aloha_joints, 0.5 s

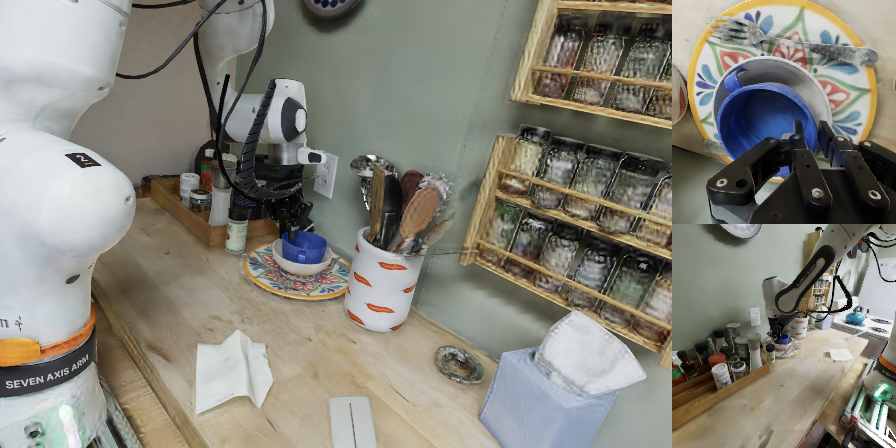R joints 18 15 4 -124 -17 137 23, 526 179 81, 4 -18 -98, -19 97 -18, 22. Camera -84 -513 495, 69 62 -37, 71 -68 17
[0.319, 0.268, 0.064, -2.164, -0.295, 2.399, 0.399, 0.25]

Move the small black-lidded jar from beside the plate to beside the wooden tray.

[0.280, 0.113, 0.120, -2.251, -0.098, 2.415, -0.019, 0.46]
